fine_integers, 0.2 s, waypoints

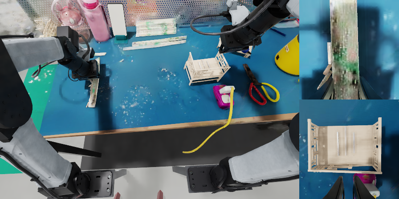R 394 -264 189, 32 4 -95, 11 -99 0, 13. L 423 234 16, 26 -13 -96, 4 -99 14, 28. Camera 51 4 543, 42 -2 -91, -4 -100 0
39450,-26433,18917,-30726,-1662,-5109,1315,42315,23436,1614,29767,811,3895,2802

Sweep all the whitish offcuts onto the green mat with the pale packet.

39463,-26432,18941,-30725,-1662,-5112,1216,42067,27681,1856,30039,98,4008,0
